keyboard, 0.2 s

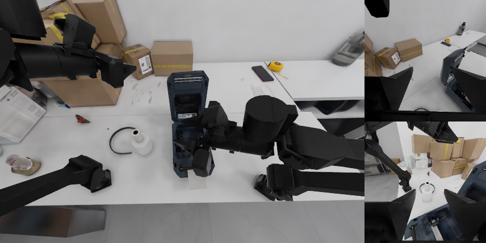R -6 290 176, -92 26 31, 32 0 95, 60. L -174 193 344, 53 43 73, 81 -2 -58, 86. Camera 532, -1 81 58, 100 1 0

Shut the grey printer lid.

R> d36 r29 s13 l1 x1 L> x1
